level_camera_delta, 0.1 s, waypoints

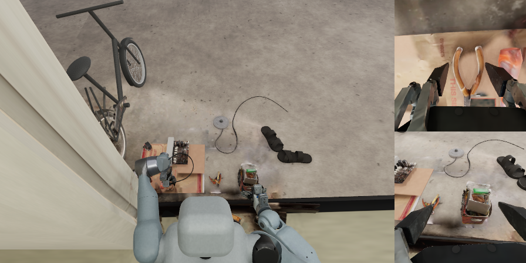R 294 1265 484, -9 57 82, 99 -1 11, 101. L -230 1530 585, 5 99 -16, -100 6 4, 59. Camera 1548, -2 82 57, 100 2 0

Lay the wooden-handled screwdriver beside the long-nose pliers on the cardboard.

R500500500 L499482500500500501502
